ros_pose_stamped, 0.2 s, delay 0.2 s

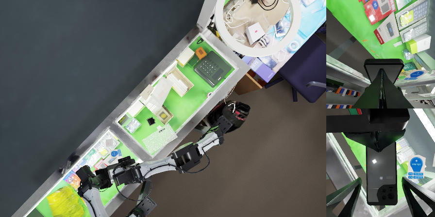R 232 183 37, 22 40 -89, 86 -50 -1, 91. L 268 253 25, -14 -23 -96, 87 -50 -1, 0. Camera 269 -172 1321, 3 -3 -100, -72 -69 0
right_pose: {position: {x: 0.2319, y: 0.1827, z: 0.0372}, orientation: {x: -0.844, y: -0.483, z: -0.199, w: 0.121}}
right_gripper: {position: 0.0907}
left_pose: {position: {x: 0.2679, y: 0.2535, z: 0.0251}, orientation: {x: 0.857, y: 0.496, z: -0.119, w: 0.065}}
left_gripper: {position: 0.0000}

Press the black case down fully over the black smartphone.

right_pose: {position: {x: 0.2300, y: 0.1769, z: 0.0671}, orientation: {x: -0.846, y: -0.480, z: -0.199, w: 0.122}}
right_gripper: {position: 0.0506}
left_pose: {position: {x: 0.2717, y: 0.2552, z: 0.0172}, orientation: {x: 0.859, y: 0.495, z: -0.111, w: 0.064}}
